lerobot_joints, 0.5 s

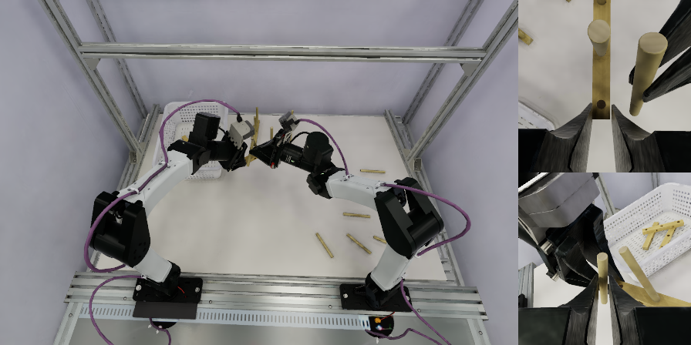R joints 35 100 58 44 -32 22, 353 62 257, 39 92 5, 87 -35 -36, 8. L joints -21 87 69 -23 28 22, 363 100 194, 46 -66 -59, -82 -57 1, 18. Camera -181 15 928, 56 3 -83, 4 -100 -1
{"right_j1.pos": 34.6, "right_j2.pos": 99.5, "right_j3.pos": 58.3, "right_j4.pos": 44.3, "right_j5.pos": -31.9, "right_j6.pos": 22.0, "right_grip.pos": 10, "left_j1.pos": -20.6, "left_j2.pos": 86.9, "left_j3.pos": 68.9, "left_j4.pos": -22.9, "left_j5.pos": 28.2, "left_j6.pos": 21.8, "left_grip.pos": 21}

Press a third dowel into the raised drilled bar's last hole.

{"right_j1.pos": 34.7, "right_j2.pos": 100.6, "right_j3.pos": 60.5, "right_j4.pos": 45.7, "right_j5.pos": -28.8, "right_j6.pos": 22.0, "right_grip.pos": 0, "left_j1.pos": -20.7, "left_j2.pos": 87.0, "left_j3.pos": 69.1, "left_j4.pos": -23.2, "left_j5.pos": 28.1, "left_j6.pos": 21.9, "left_grip.pos": 0}
